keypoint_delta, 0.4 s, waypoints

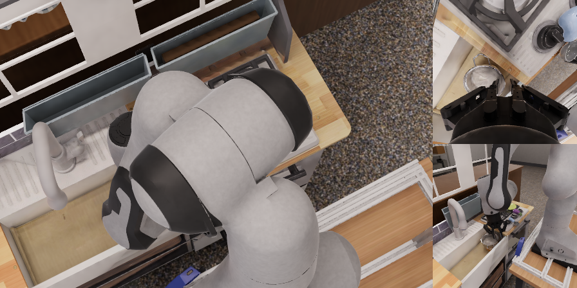R -113 1446 308, 7 98 -17, 91 -14 -39, 26. Camera 1433, 0 96 29, 100 0 0

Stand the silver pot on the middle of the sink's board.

R499516498496500499505499497
